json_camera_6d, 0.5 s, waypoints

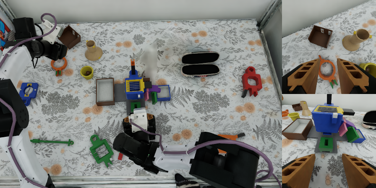R -9 91 843, -7 -60 79, 99 -12 0, 61. L -340 -192 923, 22 -23 95, 91 39 -12, 37. Camera 845, -1 -42 -91
{"right": {"position": [-0.009, 0.091, 0.843], "rotation": [-0.101, -0.787, -0.609, 0.992, -0.125, -0.004], "gripper": 0.061}, "left": {"position": [-0.340, -0.192, 0.923], "rotation": [0.342, -0.893, -0.291, 0.914, 0.388, -0.116], "gripper": 0.037}}

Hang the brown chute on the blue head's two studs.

{"right": {"position": [-0.013, 0.088, 0.841], "rotation": [-0.077, -0.782, -0.618, 0.994, -0.111, 0.017], "gripper": 0.062}, "left": {"position": [-0.326, -0.212, 0.956], "rotation": [0.357, -0.851, -0.385, 0.859, 0.461, -0.222], "gripper": 0.038}}
